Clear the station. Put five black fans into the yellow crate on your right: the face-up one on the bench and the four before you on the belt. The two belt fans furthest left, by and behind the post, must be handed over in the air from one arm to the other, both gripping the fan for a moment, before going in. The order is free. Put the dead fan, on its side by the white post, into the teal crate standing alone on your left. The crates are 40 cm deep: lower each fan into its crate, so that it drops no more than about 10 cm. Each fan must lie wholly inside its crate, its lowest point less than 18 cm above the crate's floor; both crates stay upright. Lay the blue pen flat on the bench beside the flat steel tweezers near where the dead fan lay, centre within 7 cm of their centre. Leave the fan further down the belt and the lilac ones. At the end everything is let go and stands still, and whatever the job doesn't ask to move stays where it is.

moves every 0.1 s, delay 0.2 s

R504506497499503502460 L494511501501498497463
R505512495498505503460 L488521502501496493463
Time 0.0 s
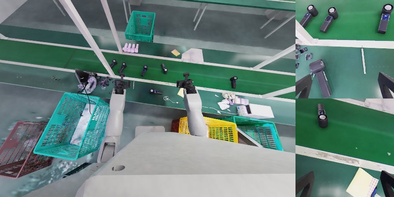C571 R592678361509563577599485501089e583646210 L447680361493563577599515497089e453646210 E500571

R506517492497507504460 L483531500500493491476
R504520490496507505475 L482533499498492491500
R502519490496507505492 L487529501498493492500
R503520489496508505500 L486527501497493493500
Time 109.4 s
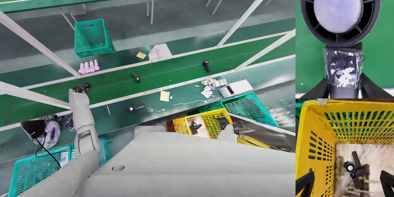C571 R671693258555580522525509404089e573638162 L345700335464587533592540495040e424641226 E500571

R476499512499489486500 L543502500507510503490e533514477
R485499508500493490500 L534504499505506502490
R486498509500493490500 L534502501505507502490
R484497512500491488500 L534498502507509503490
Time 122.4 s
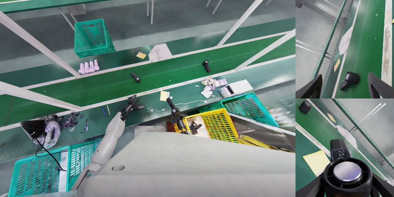C571 R565683288475507597566428523054e611620150 L480682318556510582537586465061e430637173 E500571

R525500489496511504490 L484503502497492492500
R524501486496511505490e504489488 L483504502496492493500
R528502484495512506490e505487488 L480504503495491492500
R525500489496510504490 L482503502496492493500
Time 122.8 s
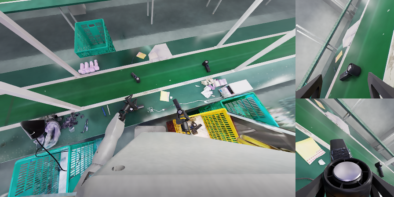C571 R577682284490511599573433515054e610616144 L473682319548507588550580466061e433638171 E500571

R527499488496510504490 L482503502496492493500
R529501484496513506490 L480503503495491491500
R524500486497511505490e501490490 L482502502496491493500
R525502483496511505490e504488490 L483502501496492494500
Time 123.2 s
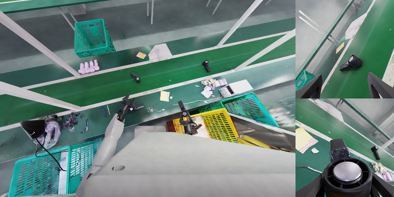C571 R587681280504516599579439507054e611612140 L466682321538508592562572468061e436638170 E500571

R528501483495511506490 L481502501494491492500
R528498486497510504490 L482502502495492492500
R528499484498510504490 L483501502495493493500
R528502480497511506490 L482502502494492493500
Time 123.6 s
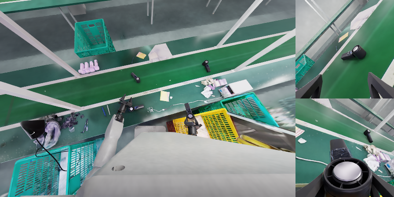C571 R599680274519521596584446495054e610607135 L458683322528511595573563472061e440638168 E500571

R526501481497511506490 L481501501495492493500
R527500481497512505490 L482501501495492493500
R528501480497512506490 L482502500494492493500
R532499481497511506490e623459562 L483501501494492494500
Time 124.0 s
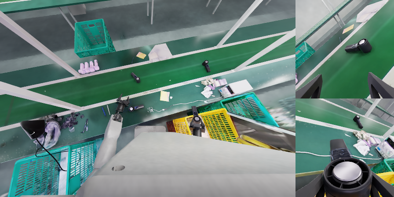C571 R610680267532526591586452483054e610603132 L451683323519515597581554476061e442638167 E500571

R546497475496515506490e608452558 L484501500494492494500
R554497468495519507490e583450546 L482502500493492493500
R555498465493520507490e562448536 L483498500494492493500e505476507
R557500461493521507490e539452524 L482495501493492493500
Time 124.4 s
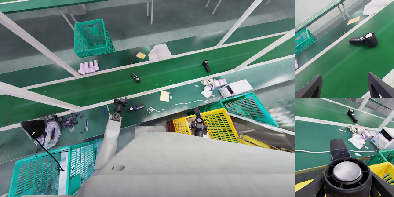C571 R614679265539527588587456476054e625597138 L444683323510521597588544481061e445637167 E500571

R554501465494519505490e518460511 L481492501492492493500
R531496480496509502490 L487492501495495496500
R514491489498504502490 L491492501496496497500
R517491486498508504490 L488495500494495495500
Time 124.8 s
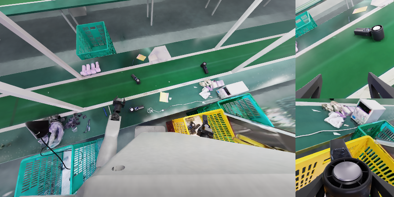C571 R631688251557537573581461456054e634591144 L435692323503530595593534486061e445638170 E500571

R527496479497512504490 L484496499492493493500
R520495486499508501490 L488494500495495496500
R507494496 L496493501
R499496500 L501497500
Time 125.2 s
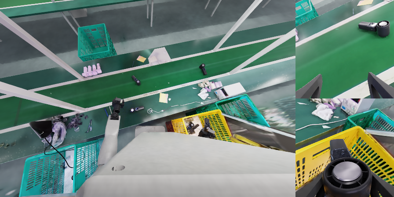C571 R639696246563542566578464449054e636593144 L431700322498537593596527491061e448641170 E500571

R499498501
R499498501
R499498501
hold
hold
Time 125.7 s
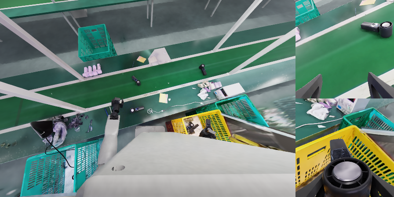C571 R638695245564541565577463447054e633592144 L429699323497538593596527492061e447640172 E500571

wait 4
R505499500500504503490
R510499501500508505490
R516499501500512507490
R518499502501514508490
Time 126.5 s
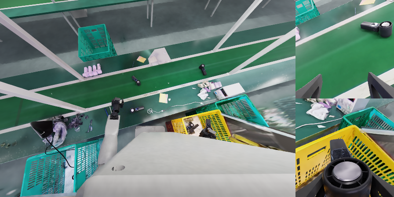C571 R640695246565543563576465445054e632593143 L429699323497538593596527492061e447640172 E500571

R518499500501516510490e468512482
R518499498501516510490e458515477 L499498500
R516499489501519512490e445518472
R515501481501521514490e446516475
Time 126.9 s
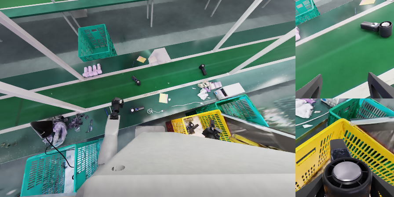C571 R648695247571548552568473432054e628595141 L429699323497538593596527492061e447640172 E500571

R515497478501521513490e444515478 L499498501
R514495477502520513490e447513481
R511493472501520513490e444512483
R509493469501520513490e445510486 L500498500
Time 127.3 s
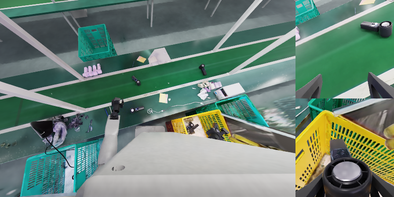C571 R655694241573558535554482417054e611601134 L429699323498538592596527492061e447640172 E500571

R506492469502518512490e447509489 L500498500
R504493473502516510490e452508493 L500498500
R501494477501512508490 L500498500
R498497489501507505490 L500498500
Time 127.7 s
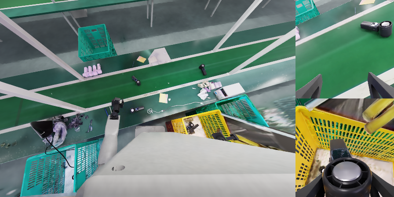C571 R660692230571568518534490407054e593605129 L429699323498538592596527492061e447640172 E500571

R499496493501505504490e466511504 L500498501
R503494492500505503490e459516507 L500498501
R501496490501506504490e455517509 L500498500
R494500493502505505490
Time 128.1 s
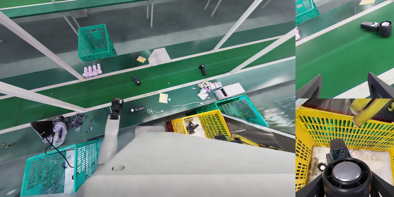C571 R662690225568572512525492404054e583607128 L429699323497538592596527492061e447640172 E500571

R496499495501504504490 L500498500
R501495496501504502490e472512511 L500498500
R504493495501504502490e467515515
R498497496502504503490e466515516
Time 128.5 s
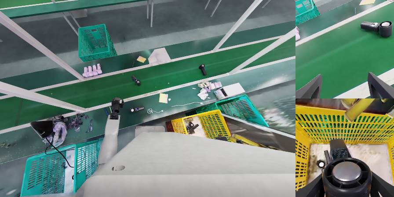C571 R661690221565576508520494402054e571612131 L429699323497538593596527492061e447640172 E500571

R492502501501502503490
R496500503 L500498500
R501497503 L500498500
R501497502 L500498500
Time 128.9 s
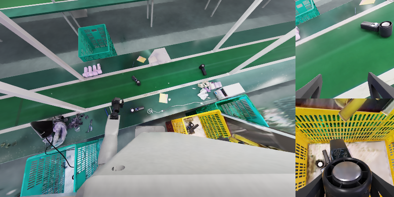C571 R661690219563577506515495401054e562616135 L429699323498538593596527492061e447640172 E500571

R501496501
R501497502
R501497501 L500498500
R500498501
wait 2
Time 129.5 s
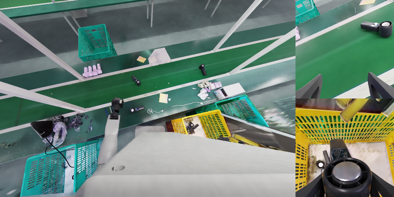C571 R661690220563577506516495401054e562617136 L429699323498538593596527492061e447640172 E500571

hold
hold
hold
hold
L500498501
hold
hold
hold
R500498500
R500498500
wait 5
R499511499500500503490
R497524499500500506490
R496534500500500508490e495513516
R496538500499500508490e494515519
R495536501500500508490
R494536502500500508490
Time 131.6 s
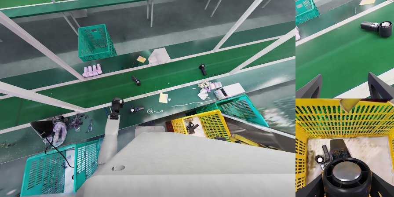C571 R661699219558582505516495401054e563619138 L429699323498538593596527492061e447640172 E500571

R495536500499500509490
R498536499499500508490
R500524502500500506490e505508512
R498525502500500506490e505508513
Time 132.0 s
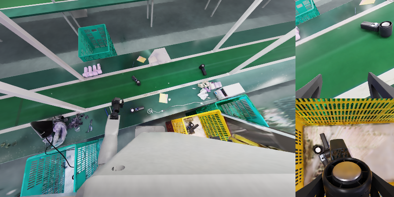C571 R658714219548588504516495401054e564624144 L429699323498538593596527492061e447640172 E500571

R496530503500500507490
R495537501500500509490
R498526499499500506490
R498525501500500506490
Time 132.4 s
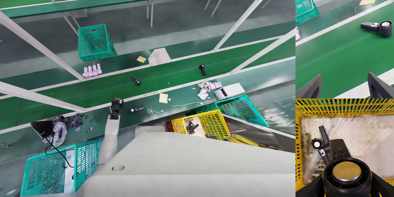C571 R658725219540592504517497401054e567628149 L429699323498538593596527492061e447640172 E500571

R497529503500500507490
R497536503500500508490
R498525501500500506490
R497525501500500506490
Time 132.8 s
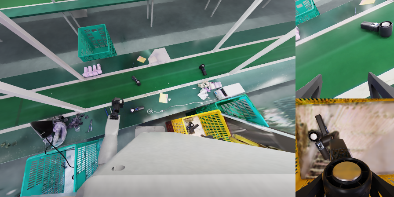C571 R656737219531595503517497401054e571631153 L429699323497538592596527492061e447640172 E500571

R497530502500500508490
R497537501499500509490e523507520
R499524502499500506490
R500523502500499505490
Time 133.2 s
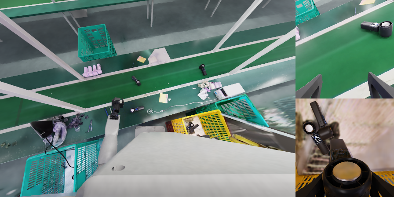C571 R654750218521598502517498401054e576634159 L429699323497538592596527492061e447640172 E500571

R498529502500500507490
R498536500499500508490
R498524502500500506490
R499523503500500506490
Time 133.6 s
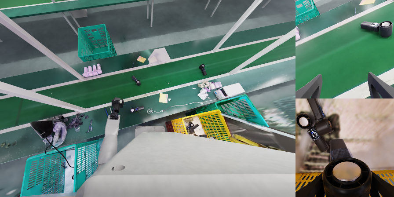C571 R653762218513599501517499402054e583637166 L429699323497538592596527492061e447640172 E500571

R498529503500500507490
R500526499499501505490
R501521503500500503490
R499521505501500503490
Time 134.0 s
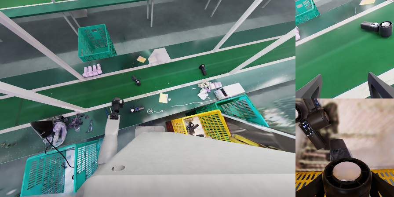C571 R652773218504600500517499401054e589639175 L429699323497538592596527492061e447640172 E500571

R501524500
R503523501
R503522502
R502520503
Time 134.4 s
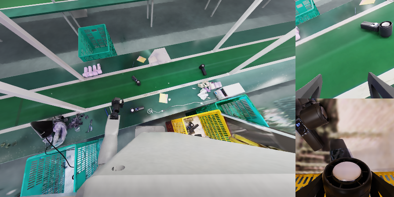C571 R650783218500600500517500401054e594641186 L429699323497538592596527492061e447640172 E500571

R503510504500500500527
R503502503500500500527
R502498502500500500525
R500499497500500500506
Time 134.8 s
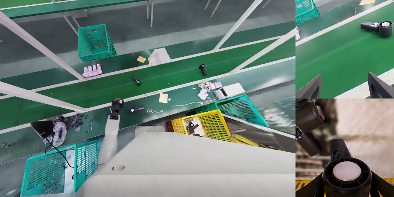C571 R650790220500600501517501401065e598642198 L429699323497538592596527492061e447640172 E500571

R498499496
R498499495
R498499496
R499489497
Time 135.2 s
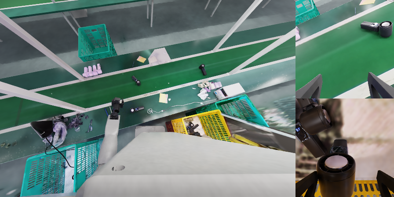C571 R651789221500600502517502402079e599642198 L429699323497538592596527492061e447640172 E500571

R500486499
R498478497500500499500
R497464495500500498500
R495449501502500497500
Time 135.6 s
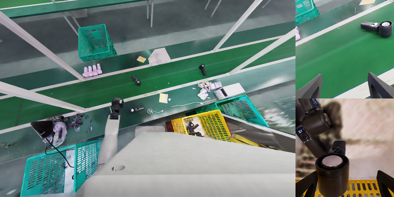C571 R653785220502600500518500402079e597641191 L429699323497538592596527492061e447640172 E500571

R496440496501500496500e468485438
R497433495501500495500e468483442
R497429498502500495500e469481446
R497428499502500495500e473480452
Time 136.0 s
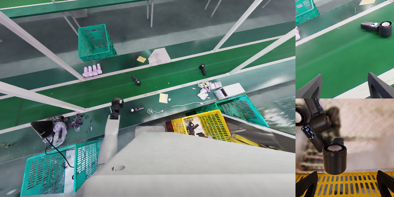C571 R654769220507600500518499402079e588639173 L429699323497538592596527492061e447640172 E500571

R497429498501500496500e476479458
R498433498501500496500
R499437499502500496500
R498438500502500496500
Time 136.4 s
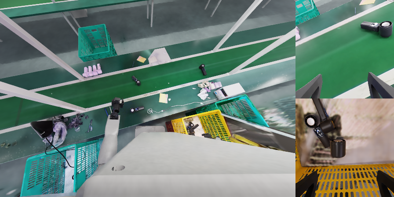C571 R655742220514599501518499402079e579632157 L429699323497538592596527492061e447640172 E500571

R496439500501500496500e489480473
R498437501501500496500e493480474
R501461498
R501484499
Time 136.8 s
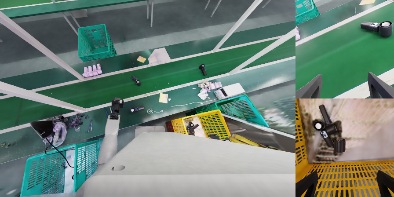C571 R654719220519598502517499401079e573627148 L429699323497538592596527492061e447640172 E500571

R497500500
R495500501
R498498501
R498498502
